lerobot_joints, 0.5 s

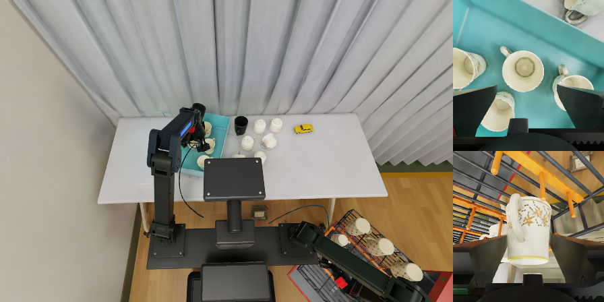R joints -131 157 59 -11 -32 -122, -67 -479 -119, 60 -17 -78, 25 97 -1, 55. L joints -13 129 96 -53 9 -115, 429 127 111, 5 -17 -98, -97 -23 -1, 80. Camera -84 23 993, 47 0 -88, 0 -100 0
{"right_j1.pos": -131.4, "right_j2.pos": 156.8, "right_j3.pos": 58.8, "right_j4.pos": -11.1, "right_j5.pos": -32.5, "right_j6.pos": -122.1, "right_grip.pos": 65, "left_j1.pos": -13.2, "left_j2.pos": 129.2, "left_j3.pos": 95.8, "left_j4.pos": -52.6, "left_j5.pos": 9.3, "left_j6.pos": -115.3, "left_grip.pos": 95}

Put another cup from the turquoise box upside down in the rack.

{"right_j1.pos": -131.4, "right_j2.pos": 156.8, "right_j3.pos": 58.4, "right_j4.pos": -12.0, "right_j5.pos": -33.4, "right_j6.pos": -122.5, "right_grip.pos": 17, "left_j1.pos": -13.2, "left_j2.pos": 129.2, "left_j3.pos": 95.8, "left_j4.pos": -52.6, "left_j5.pos": 9.3, "left_j6.pos": -115.3, "left_grip.pos": 94}
